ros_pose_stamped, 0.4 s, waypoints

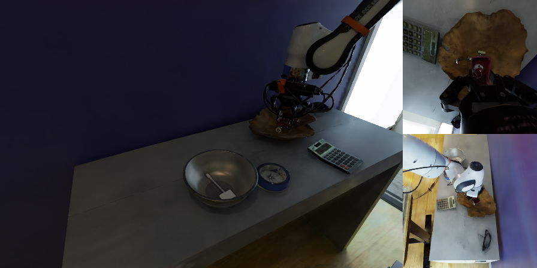R 577 113 56, -2 1 -100, 90 43 -1, 50. Camera 138 763 436, 74 -43 -53, -51 -86 -2
pose: {position: {x: 0.5766, y: 0.1133, z: 0.0562}, orientation: {x: -0.535, y: -0.845, z: 0.001, w: 0.008}}
gripper: {position: 0.0501}

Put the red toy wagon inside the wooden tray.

pose: {position: {x: 0.5864, y: 0.1175, z: 0.0458}, orientation: {x: -0.539, y: -0.842, z: 0.003, w: 0.001}}
gripper: {position: 0.0662}
